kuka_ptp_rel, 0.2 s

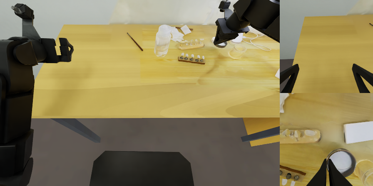R joints -68 44 71 -78 -75 -21 75, 674 -295 50, 25 6 -97, 19 -98 -1, 4. L joints 13 -27 1 119 24 11 -75, 563 310 95, 82 0 -58, 0 -100 0, 99. Torso joints 140. Base. Camera 221 24 386, 51 0 -86, 1 -100 1

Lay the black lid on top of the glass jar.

R: PTP_REL {A1 -2.94, A2 0.00, A3 1.80, A4 -1.37, A5 -0.71, A6 -4.60, A7 0.20}
R: GRIP(0.0)
